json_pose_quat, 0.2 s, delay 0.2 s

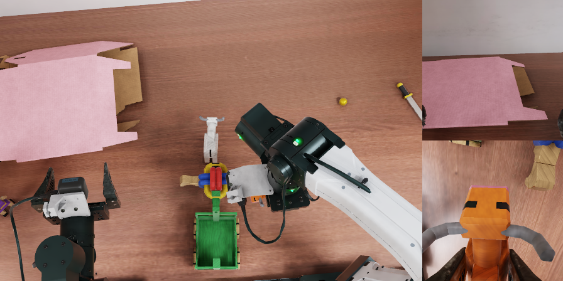R 187 -106 167, -2 -1 -100, 100 8 -2, 30. L 243 265 191, 99 6 -11, 5 -100 -7, 96. Camera 38 20 909, 33 -1 -94, -7 -100 -1
{"right": {"position": [0.187, -0.106, 0.167], "rotation": [0.004, -0.676, -0.736, 0.012], "gripper": 0.030}, "left": {"position": [0.243, 0.265, 0.191], "rotation": [0.043, -0.745, 0.006, -0.665], "gripper": 0.096}}

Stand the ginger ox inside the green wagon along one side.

{"right": {"position": [0.162, -0.102, 0.182], "rotation": [0.014, -0.512, -0.859, -0.013], "gripper": 0.000}, "left": {"rotation": [0.043, -0.745, 0.006, -0.666]}}
